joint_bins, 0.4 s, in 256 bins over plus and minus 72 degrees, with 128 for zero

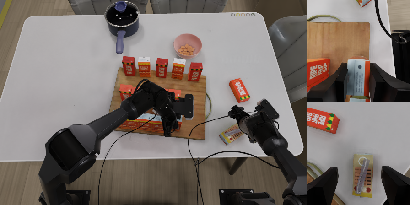R joints 1 77 -36 -21 35 75, 266 -331 86, 34 -20 -92, -81 -56 -18, 72. L joints -46 114 -93 -17 58 58, 272 -78 116, -1 -36 -93, -99 13 -4, 30. Camera -9 -1 863, 43 0 -90, -1 -100 0

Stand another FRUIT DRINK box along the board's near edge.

128 128 128 128 128 128 228 128 128 128 128 128 128 75
